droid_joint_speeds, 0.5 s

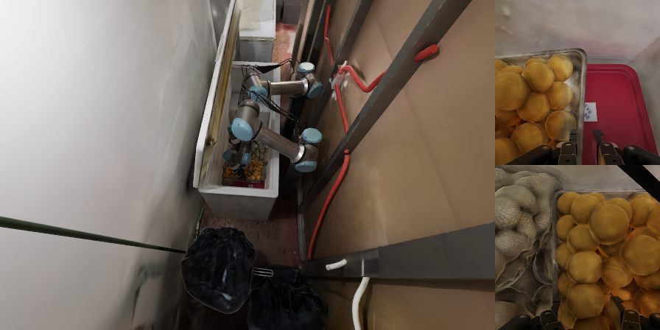R joints 110 -10 88 -159 -58 20, 437 156 248, -30 46 -83, 12 89 45, 57. L joints 79 -29 116 -153 -87 -14, 400 368 325, -38 13 -92, -1 99 14, 20. Camera 330 1027 1851, 3 -45 -89, -100 -7 0

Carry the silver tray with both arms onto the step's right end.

[0.04, 0.07, -0.06, -0.03, 0.01, 0.04, 0.33, -0.01, 0.09, -0.04, -0.03, 0.01, 0.00, 0.77]
